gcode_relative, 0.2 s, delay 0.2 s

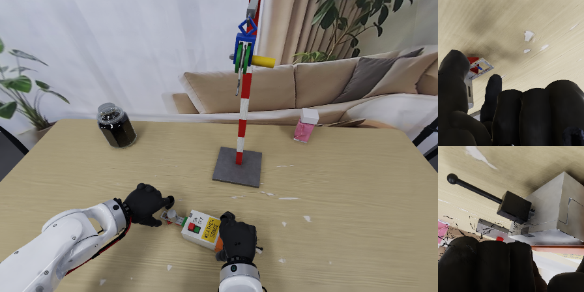R 353 -48 36, 36 28 -89, -91 33 -26, 75, tips -18 -83 212, 1 -189 207, -4 -128 129, 4 -129 100, 23 -132 101. L 420 170 36, -11 -30 -95, 93 -36 1, 35, tips -19 137 197, -6 175 189, -21 139 96, -6 135 87, 10 128 81. Camera 161 -12 621, 68 1 -74, 0 -100 -1

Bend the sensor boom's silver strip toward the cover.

T1 G91 G1 X0.0 Y0.0 Z0.0 A0.0 B0.0 C0.0 S31.6
T2 G91 G1 X0.0 Y-2.1 Z-4.1 A-0.5 B0.1 C-0.1 S23.5
T2 M100 (thumb) 3.0 3.4 -1.4
T2 M100 (index) 1.9 -3.6 -1.9
